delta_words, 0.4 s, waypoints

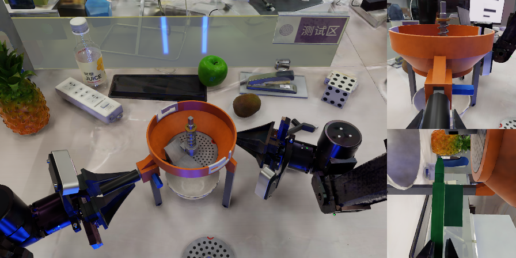R 94 513 413, -93 1 36, 0 -100 4, 9. L -115 477 291, 88 -4 48, 48 1 -88, 20. Camera 604, 0 76 65, 100 0 0

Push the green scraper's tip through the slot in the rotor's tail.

R right 2 up 9 away 4 tipaway 3 cw 1 tipleft 1 close 9 L right 0 tipaway 0 close 20
